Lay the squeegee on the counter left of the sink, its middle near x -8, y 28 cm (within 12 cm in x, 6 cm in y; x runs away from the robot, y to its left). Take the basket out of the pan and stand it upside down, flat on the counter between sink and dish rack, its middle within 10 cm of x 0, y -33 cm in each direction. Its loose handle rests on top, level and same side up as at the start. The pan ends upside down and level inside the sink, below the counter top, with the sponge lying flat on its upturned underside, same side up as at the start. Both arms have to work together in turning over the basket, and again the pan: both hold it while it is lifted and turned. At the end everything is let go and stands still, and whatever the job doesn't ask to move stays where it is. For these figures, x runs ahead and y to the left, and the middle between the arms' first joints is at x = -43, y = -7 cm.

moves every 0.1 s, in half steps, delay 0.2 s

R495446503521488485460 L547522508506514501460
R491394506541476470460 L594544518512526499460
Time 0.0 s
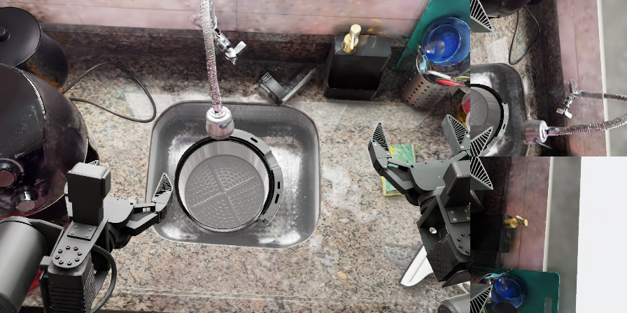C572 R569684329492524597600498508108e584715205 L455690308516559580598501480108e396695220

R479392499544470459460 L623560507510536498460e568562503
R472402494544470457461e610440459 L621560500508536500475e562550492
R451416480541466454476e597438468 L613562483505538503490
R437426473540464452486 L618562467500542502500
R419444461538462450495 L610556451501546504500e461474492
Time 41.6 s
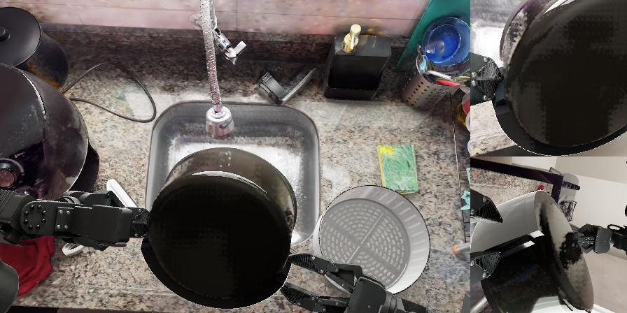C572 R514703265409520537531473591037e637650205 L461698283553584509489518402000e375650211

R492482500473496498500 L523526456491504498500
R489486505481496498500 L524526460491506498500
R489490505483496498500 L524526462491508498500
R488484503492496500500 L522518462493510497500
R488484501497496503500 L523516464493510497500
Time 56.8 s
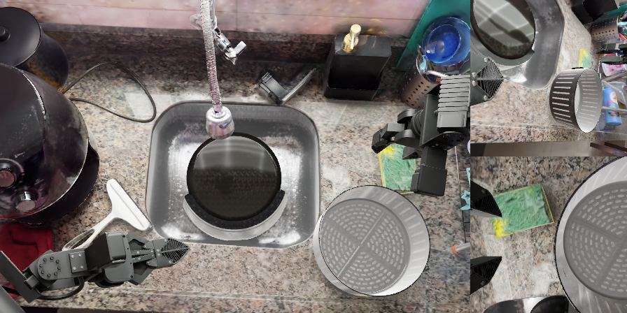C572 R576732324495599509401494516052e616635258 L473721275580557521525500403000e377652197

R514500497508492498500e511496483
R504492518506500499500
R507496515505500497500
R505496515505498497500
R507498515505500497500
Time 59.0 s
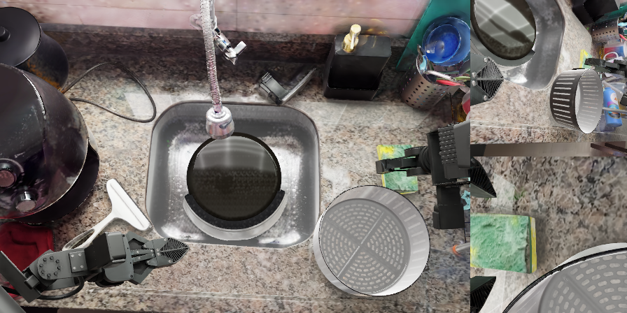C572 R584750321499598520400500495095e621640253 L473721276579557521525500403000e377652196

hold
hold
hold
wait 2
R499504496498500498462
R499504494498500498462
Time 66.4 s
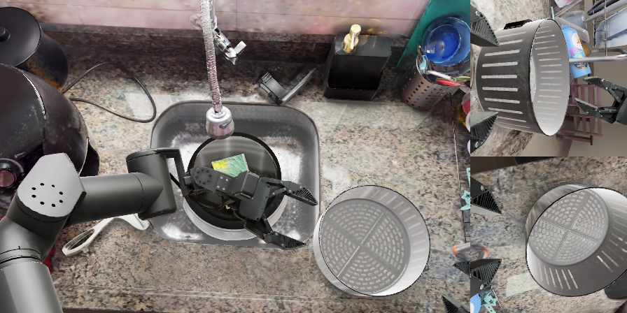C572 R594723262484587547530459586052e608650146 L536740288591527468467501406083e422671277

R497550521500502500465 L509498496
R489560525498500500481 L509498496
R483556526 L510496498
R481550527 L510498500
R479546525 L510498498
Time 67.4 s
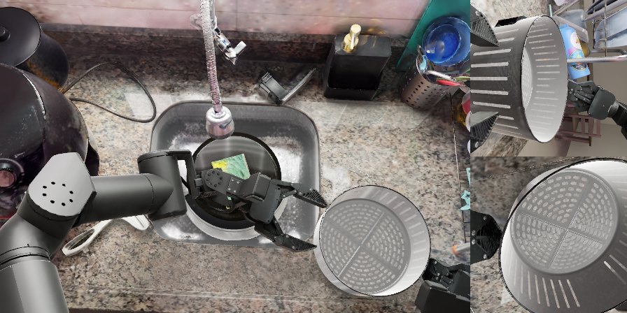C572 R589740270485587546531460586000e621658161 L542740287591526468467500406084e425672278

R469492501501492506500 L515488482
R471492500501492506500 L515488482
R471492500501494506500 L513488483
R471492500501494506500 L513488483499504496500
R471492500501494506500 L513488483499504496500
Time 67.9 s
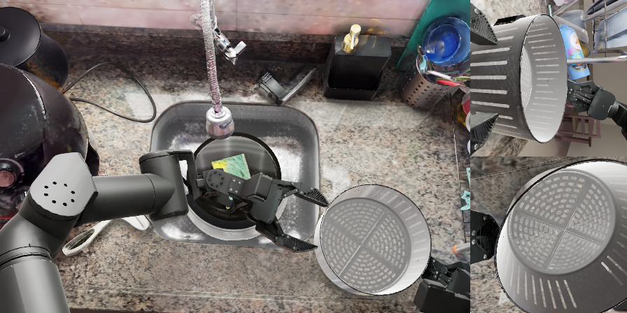C572 R588740271484587546531460586000e622658162 L542740287591526469467500405086e426672278

R471492500501494504500 L513488483499504496500
R471492500501494504500 L513488483499504496500
R471492500503494505500 L513488483499504496500
R471492500503494505500 L513488483499504496500
R471492500501494504500 L513488483499504496500
R469476501503492505500 L513470483503504493500
R470458503508490506500 L513452483508504490500
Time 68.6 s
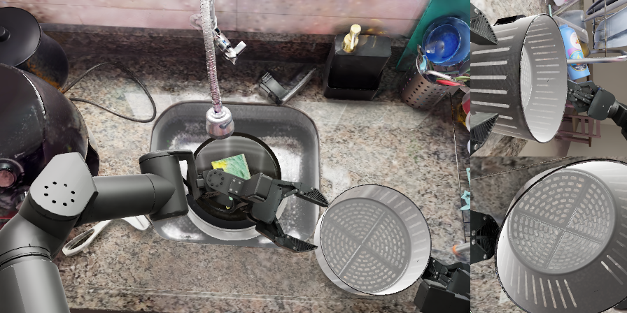C572 R588740271484587547531460586000e621658161 L542740287591526469467500405086e425672278

R467442501510490508500 L509434484517504486500
R467434499510490510500 L506428482525504484500
R465432498508490510500 L502428481531504481500
R463434498508488510500 L500430480534504478500
R461436499510488510500 L496432480534504476500
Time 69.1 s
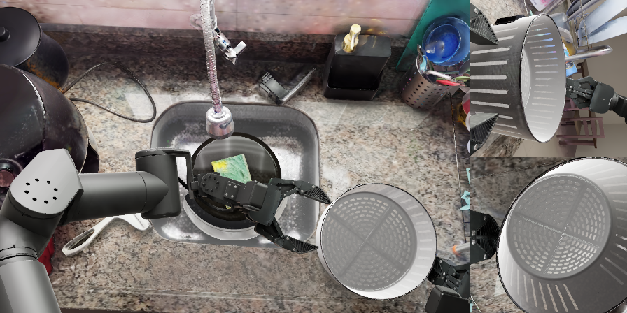C572 R587731270480584550531457585000e616657155 L541730286593524472468517407086e421668278

R463438498508488510500 L498432480534504476500
R465440498508488510500 L496434480534504478500
R465440500510488510500 L496432480534504478500
R466448502506488509500 L496440482534504478500
R468456503504486507500 L497448484532504478500
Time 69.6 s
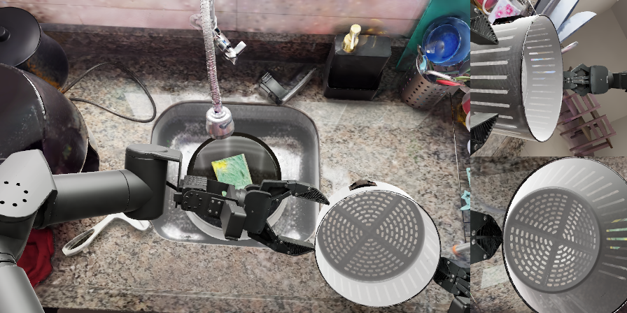C572 R584718269472580553529455584000e610657149 L538718284596516478473550418087e414664275

R468466511503486505500 L494460491534502480500
R469476515501486504500 L494468493534500480500
R469480515498486502500 L494472493534502480500
R471480515497486505500 L494472493535502482500e493494497
R468480513497486505500 L495474497535500484500e491490498
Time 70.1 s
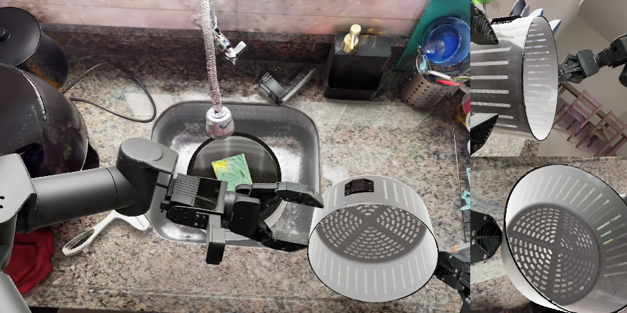C572 R581711271465579551525455586000e611659151 L535710284598508482483578439087e409663273

R471480515499486504500 L495474495536500486500
R470482513499486504500 L495474495536502486500
R470482513497486503500 L494474493538502485500
R470482513497486503500 L495474495538502487500
R471482515498486502500 L495474495536502488500
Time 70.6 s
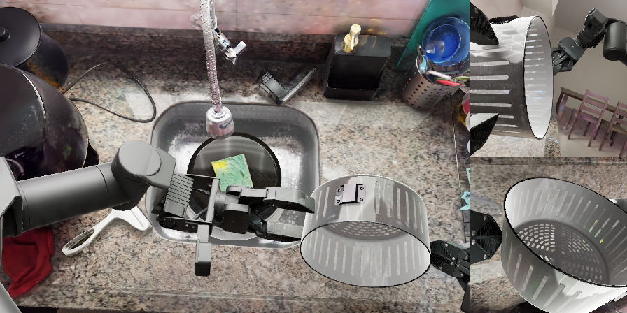C572 R578708275460579546520459589000e619661159 L532707285599502484493595469087e406662271

R472482512499486504500 L497474495537502490500
R472482510497486505500 L495476495539502491500
R474486510498488502500 L498480492539506491500
R477492507502490502500 L501484494539506493500e498484502
R482500502504492501500 L507492494538508494500e506484509
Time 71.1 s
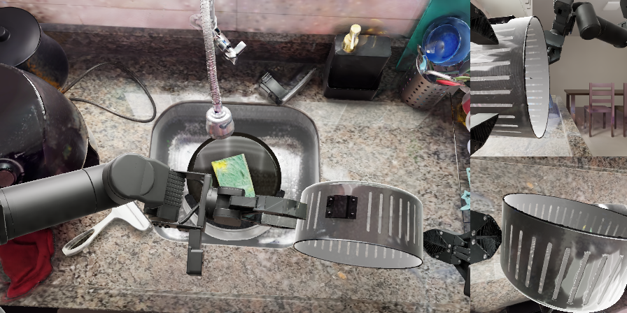C572 R575705279456580540514462591000e625660168 L528704286599500484500600504087e402661268

R483506498506492501500 L510500492538512496500
R485510495508494500500 L514502491538512496500
R484512493508494500500 L513500493538512496500
R484512493506494501500 L512500491538512498500
R487512495506496501500 L515498493538512498500
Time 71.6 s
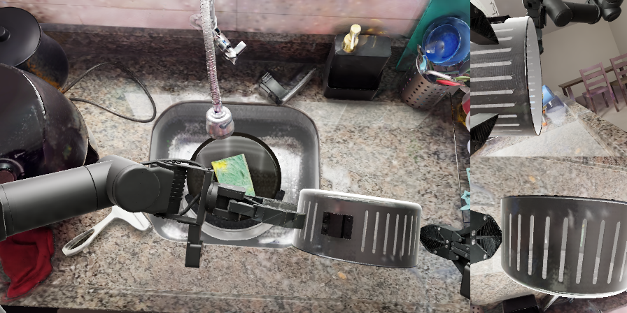C572 R575706281456579543511457589000e625660168 L528706286597505478504593538087e402659269

R488512494508496500500 L515498493538510498500
R488512494508496500500 L514496491538510498500
R491516496506496499500 L519498494539510500500e511482512
R494518499508498498500 L521500495539510500500e514482515
R504528509509500494500 L531512501539512501500
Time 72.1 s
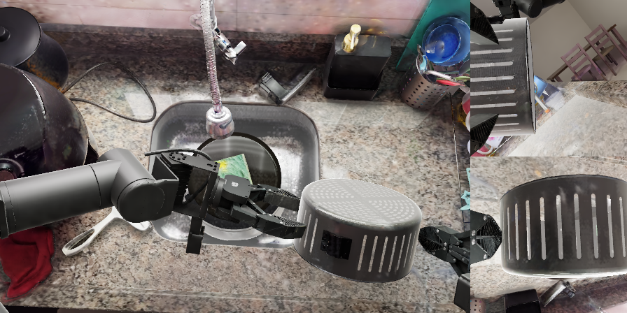C572 R577709282458576549510450586000e623660164 L529711286595515474506574567087e403658270

R512536516510504490500 L541520509537512502500
R515540521511506485500 L548526520538510504500
R515544523513506485500 L550532524538510504500
R513546524511506485500 L552534523538510506500
R513548522509508486500 L552534521538508506500
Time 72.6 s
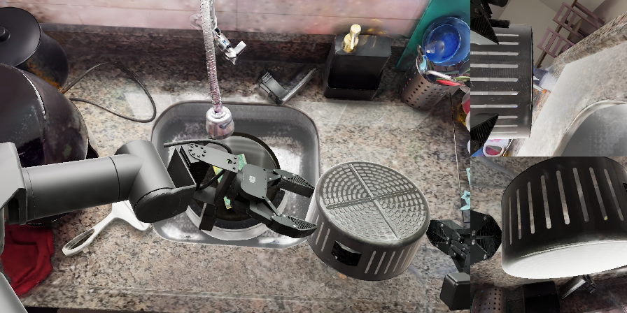C572 R585717287471575560509440580000e623660164 L536719292592530475509547588087e410657275

R507546523509508486500 L547534518538506504500
R502548520508506488500 L542536515538506504500
R495548515506506488500 L534538507536506504500e541498518
R493548516504506489500 L531536503533506503500e536496516
R484544510501502494500 L522536499531504503500
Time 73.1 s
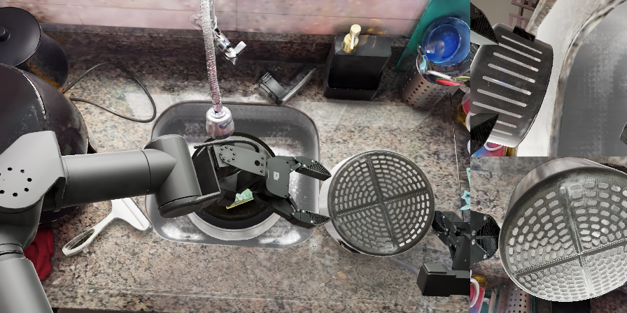C572 R593730294490572569509432573000e627660171 L545731300589544485510514599087e420658280

R480540504499500496500 L518532496527502500500
R479528497 L517510484514504497500
R500500500500500500500 L500500500500500500500
R500500500500500500500 L500500500500500500500
R512496506503504497500 L510492500512500499500
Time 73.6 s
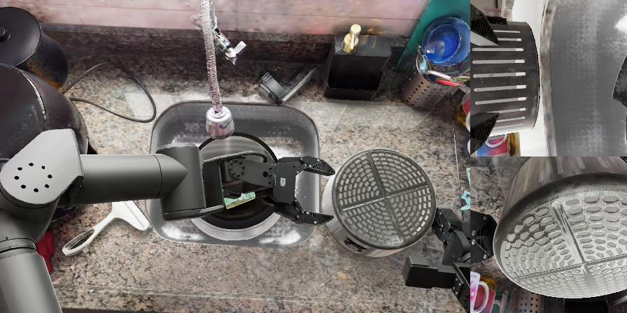C572 R595736296498571570508430571000e631661179 L546737303587548492510497599085e424658282

R496506501 L505490497
L500494498e498496500
hold
hold
R505492497500500500540 L484486500
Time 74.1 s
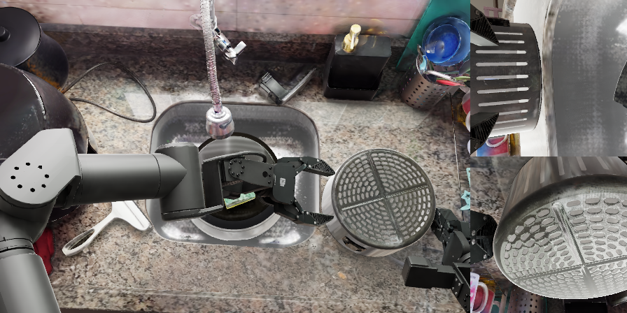C572 R596736297499571571509430570000e630660178 L547736303587548494510495599085e422657281

R513486495500500500540 L464476502
R516466490502502500540 L446458508
R513450485500502500536 L440446507
R498430484500496498524 L434426509500494500500
R493418487499492494514 L428416508500490500500
R473416506497480486505 L428410506502488500500
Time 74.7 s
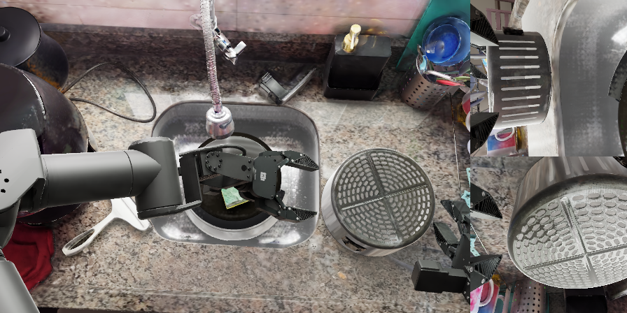C572 R597729294498571570508430571053e629659173 L536727304587548494509496599085e413651277

R456420522493468479500 L428410506502486500500e430436442
R428430547495452470500 L458446503500492500500e462458466
R412438565500442465500 L486480503
R406454574506436462500
R405464579514436462500
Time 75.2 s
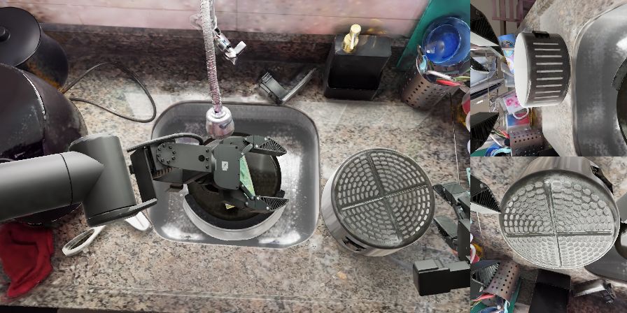C572 R585711298492576564476436573062e632653181 L521709305588548502500495600085e398639267

R406484583518436463500
R406496585518436463500
R411510588514438464500
R409514590513438466500
R414524591507438468500
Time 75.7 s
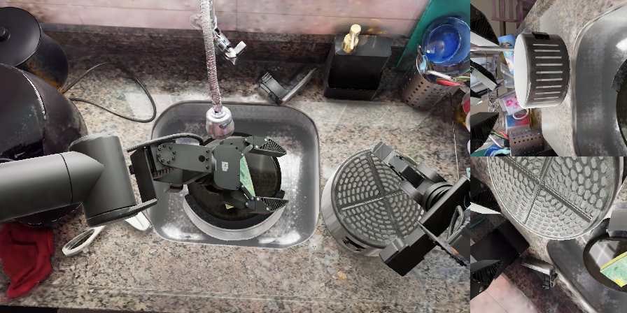C572 R561707318479573565423447535062e636643217 L521709305587548502500496600085e398639267

R416528593503438469500e421432651
R421532596506438470500e401434643
R425538595506438470500
R428550592512440471500
R428556590518440471500
